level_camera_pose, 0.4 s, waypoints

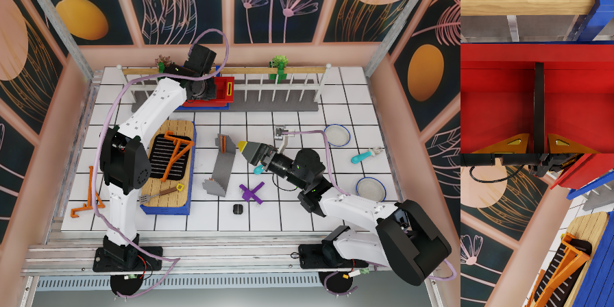R 47 732 428, -82 2 58, 34 83 45, 93. L -89 755 651, 8 81 59, 100 -6 -4, 5. Camera 945, 0 88 48, 100 0 0
R512683357418502558534583545093 L478689413508581559600494496005

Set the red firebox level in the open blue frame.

L474690416500577563600499501000
